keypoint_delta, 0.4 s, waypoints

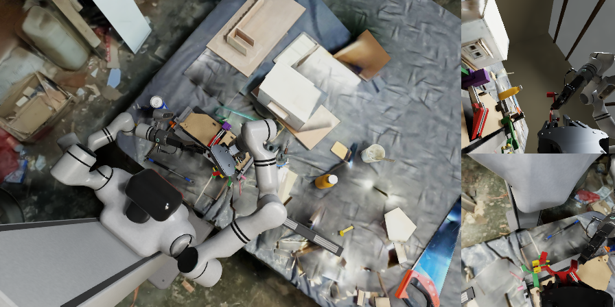R -27 1081 172, -34 94 -8, -53 -12 84, 16. L -106 1105 205, 92 -17 -34, -29 -90 -33, 20. Camera 1321, 0 98 17, 100 0 0

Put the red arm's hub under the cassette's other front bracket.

R499499500491498514508502486 L528497485497495500500503502
